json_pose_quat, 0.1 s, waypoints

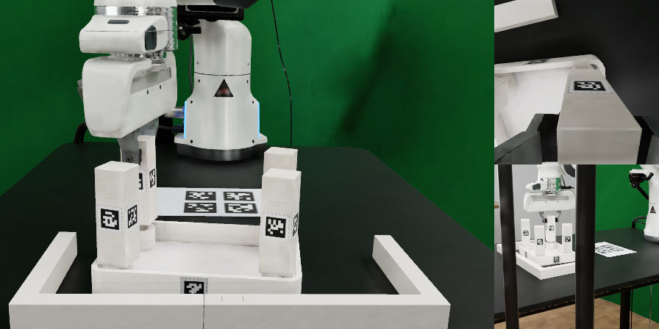R 483 -138 125, -2 1 -100, -96 29 2, 32. Camera 1151 -107 276, -96 14 -24, 13 99 3
{"arm": {"position": [0.483, -0.138, 0.125], "rotation": [0.005, 0.595, -0.803, -0.007], "gripper": 0.032}}

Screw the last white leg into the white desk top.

{"arm": {"position": [0.489, -0.134, 0.122], "rotation": [0.002, 0.331, -0.944, -0.004]}}
